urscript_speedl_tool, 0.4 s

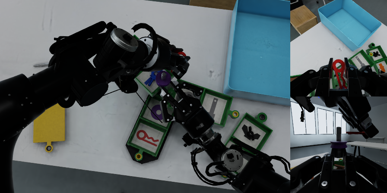R 50 821 253, -64 -19 74, 75 0 66, 21. L 93 774 311, 58 76 29, 57 -13 -81, 26. Camera 1019, 0 97 25, 100 0 0

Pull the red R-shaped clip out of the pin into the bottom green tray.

speedl(in_tool([-0.001, 0.000, 0.000, 0.00, 0.00, 0.00]), a=5) # right
rq_move(255) # right
speedl(in_tool([0.014, -0.005, 0.009, 0.00, 0.01, 0.00]), a=5) # left
rq_move(255) # left
